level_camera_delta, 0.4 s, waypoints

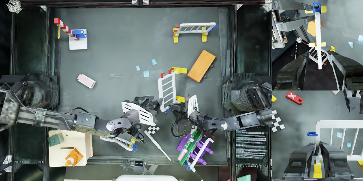R 124 745 -53, -70 68 20, -13 -40 91, 8. L 58 675 -19, 70 61 36, -70 68 22, 31. Camera 853, -3 100 2, 100 3 0

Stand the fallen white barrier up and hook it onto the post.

R501503500500500499492 L523517512499499499501
